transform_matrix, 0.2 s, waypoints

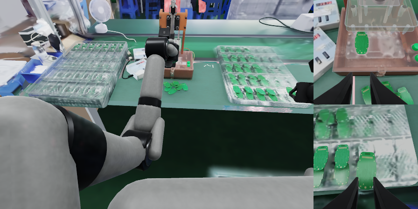R 496 -458 72, 71 -13 -69, -17 -99 1, 20. L 672 32 119, 77 -10 -63, -13 -99 0, 23. Base. Camera 63 60 483, 69 1 -72, -1 -100 -3
right matrix: 0.684 -0.166 0.710 0.496 -0.107 -0.986 -0.127 -0.458 0.721 0.011 -0.693 0.072; gripper: 0.020
left matrix: 0.626 -0.134 0.768 0.672 -0.088 -0.991 -0.100 0.032 0.775 -0.005 -0.632 0.119; gripper: 0.023
base: 0.000 0.000 0.000

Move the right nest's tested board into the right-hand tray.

right matrix: 0.685 -0.164 0.710 0.496 -0.108 -0.986 -0.125 -0.458 0.721 0.009 -0.693 0.072; gripper: 0.014
left matrix: 0.625 -0.135 0.769 0.672 -0.087 -0.991 -0.103 0.031 0.775 -0.003 -0.631 0.119; gripper: 0.024
